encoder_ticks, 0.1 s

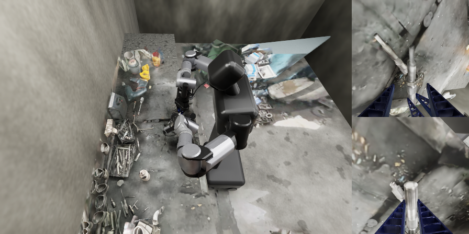R joints -69 -60 53 -134 -79 92 133, 276 -115 79, 4 4 -100, -70 71 0, 19. L joints 85 157 88 -133 53 36 -64, 317 -37 101, 29 -57 -77, 56 -55 62, 51. Camera 292 610 1080, 1 -57 -82, -100 -3 0
1265,1363,2653,522,1155,3094,3556,19,3012,3833,3049,535,2648,2461,1319,51

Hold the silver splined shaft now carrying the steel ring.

1257,1354,2664,519,1153,3086,3560,0,2951,3740,2973,598,2847,2343,1545,52
